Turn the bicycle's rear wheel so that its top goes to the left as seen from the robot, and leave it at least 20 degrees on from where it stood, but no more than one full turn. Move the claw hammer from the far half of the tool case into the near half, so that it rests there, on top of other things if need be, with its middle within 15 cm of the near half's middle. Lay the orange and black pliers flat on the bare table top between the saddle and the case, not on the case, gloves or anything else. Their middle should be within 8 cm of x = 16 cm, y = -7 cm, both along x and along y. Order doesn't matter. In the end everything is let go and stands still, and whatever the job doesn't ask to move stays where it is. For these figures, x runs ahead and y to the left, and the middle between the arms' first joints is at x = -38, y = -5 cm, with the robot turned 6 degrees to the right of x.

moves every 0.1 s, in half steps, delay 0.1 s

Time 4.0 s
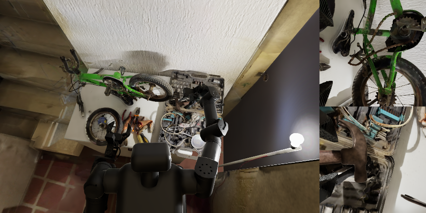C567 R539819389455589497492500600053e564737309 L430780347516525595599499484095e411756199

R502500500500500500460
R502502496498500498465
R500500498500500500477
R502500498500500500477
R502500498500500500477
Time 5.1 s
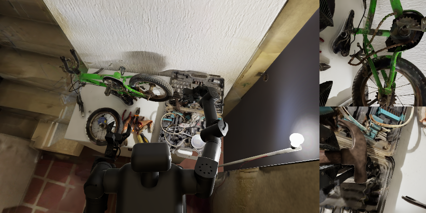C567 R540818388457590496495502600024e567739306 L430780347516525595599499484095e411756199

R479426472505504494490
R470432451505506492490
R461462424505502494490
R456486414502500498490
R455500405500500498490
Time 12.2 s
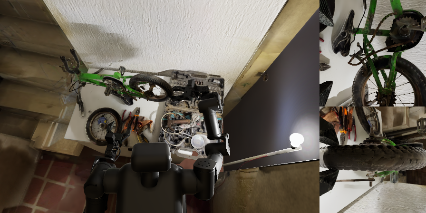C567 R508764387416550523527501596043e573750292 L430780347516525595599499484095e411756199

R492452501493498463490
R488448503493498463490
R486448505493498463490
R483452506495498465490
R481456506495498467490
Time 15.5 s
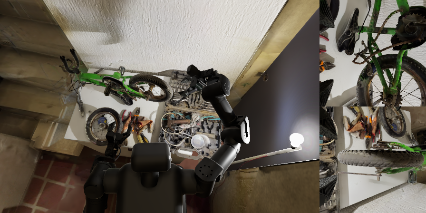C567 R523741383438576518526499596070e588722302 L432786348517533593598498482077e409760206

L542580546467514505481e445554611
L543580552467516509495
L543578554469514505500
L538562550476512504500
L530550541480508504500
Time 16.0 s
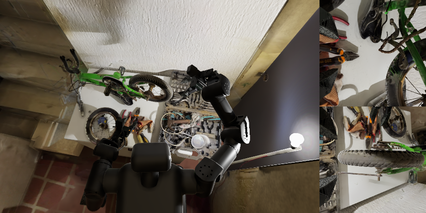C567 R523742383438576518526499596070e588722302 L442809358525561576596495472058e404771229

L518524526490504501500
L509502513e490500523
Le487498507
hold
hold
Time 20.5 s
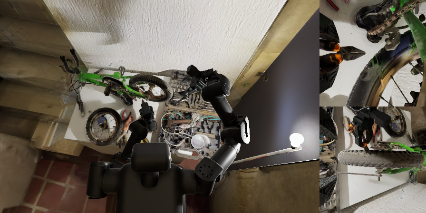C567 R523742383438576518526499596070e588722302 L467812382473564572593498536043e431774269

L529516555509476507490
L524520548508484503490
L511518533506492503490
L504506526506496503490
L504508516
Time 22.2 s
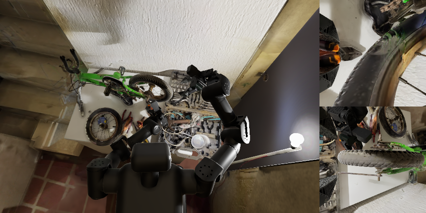C567 R523742383438576518526499596070e588722302 L472824392461560570587499550042e436765290

L500498502500500500524
L500492504502500500511
L500492504
L500496502
hold
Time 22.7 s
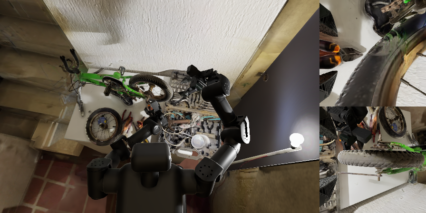C567 R523742383438576518526499596070e588722302 L472824392460560570587499550066e435765290

hold
L509480485
L517460469
L526452456500506498500
L525452450500508500500
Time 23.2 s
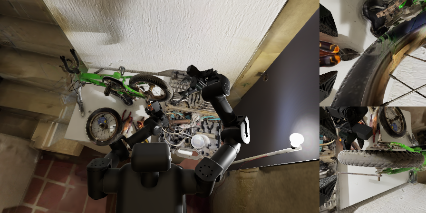C567 R523742383438576518526499596070e588722302 L474817387461559570587499549066e433766288

L521446442502512500500
L524438436502518500500
L518446439502518500500
L511460443500512498500
L503482468500506500500
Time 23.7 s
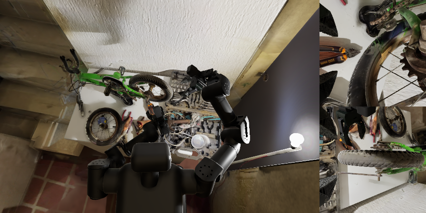C567 R523742383438576518526499596070e588722302 L479802374469556577593500537066e427771280

L501500486
L500504498
hold
hold
hold
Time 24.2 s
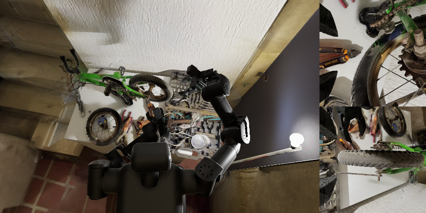C567 R523742383438576518526499596070e588722302 L479801372470557577593499537066e427773276

hold
hold
hold
hold
hold
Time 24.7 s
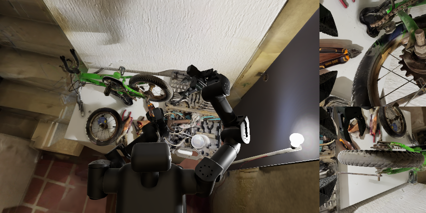C567 R523742383438576518526499596070e588722302 L479802372470557576593500537066e427773276

hold
hold
hold
hold
hold
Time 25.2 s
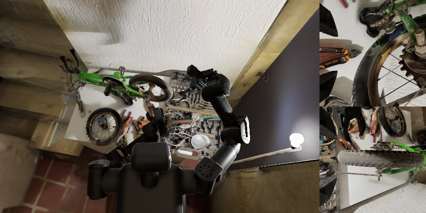C567 R523742383438576518526499596070e588722302 L479802372470557576593500537066e427773276

done
